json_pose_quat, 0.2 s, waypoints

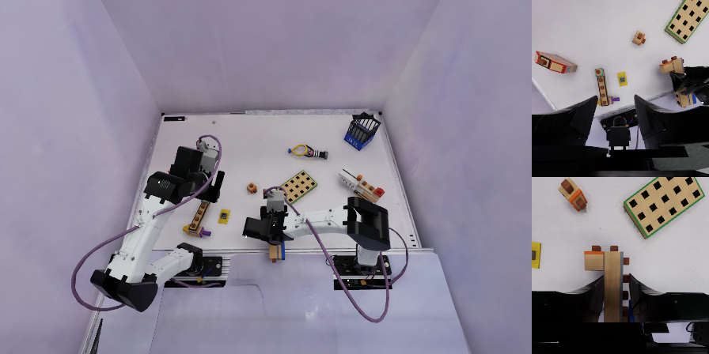R 159 10 56, 72 -1 -70, 2 -100 3, 43. L 204 234 220, 53 -19 -83, -34 -94 0, 70. Camera -178 27 953, 51 1 -86, 0 -100 -2
{"right": {"position": [0.159, 0.010, 0.056], "rotation": [0.010, 0.921, 0.013, 0.390], "gripper": 0.043}, "left": {"position": [0.204, 0.234, 0.220], "rotation": [0.051, 0.941, -0.165, 0.290], "gripper": 0.070}}

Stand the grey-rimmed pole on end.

{"right": {"position": [0.160, 0.010, 0.083], "rotation": [0.020, 0.916, 0.118, 0.384], "gripper": 0.000}, "left": {"position": [0.204, 0.233, 0.220], "rotation": [0.053, 0.940, -0.169, 0.291]}}
